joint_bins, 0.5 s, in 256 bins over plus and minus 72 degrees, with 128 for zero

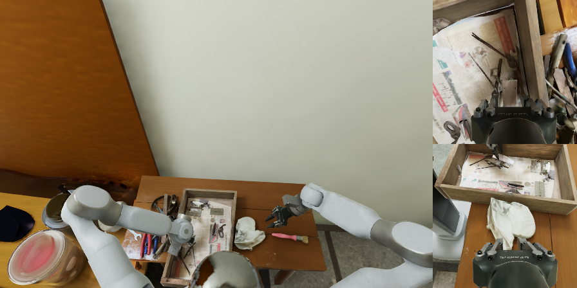R joints 63 37 -123 103 55 -4 -50, 403 -209 154, -4 48 -87, 100 8 0, 30. L joints 135 46 -65 -129 35 -11 52, 335 185 51, 19 3 -98, 29 95 9, 43. Camera -49 13 1200, 68 4 -74, 6 -100 0

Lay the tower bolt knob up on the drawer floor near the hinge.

128 128 128 128 128 128 128 75 131 129 128 129 130 130 127 109
